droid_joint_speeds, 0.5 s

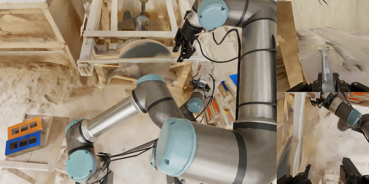R joints 76 -99 85 -72 -79 -114, 429 -169 401, -4 21 -98, -99 -17 1, 60. L joints 19 -30 86 -206 -49 -200, 554 -422 34, 83 -41 -38, -45 -89 -1, 25. Camera -106 14 937, 54 -1 -84, -1 -100 0

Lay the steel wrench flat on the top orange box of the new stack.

[0.00, 0.00, 0.00, 0.00, 0.00, 0.00, 0.31, 0.05, -0.07, 0.18, -0.25, -0.26, 0.18, 0.88]
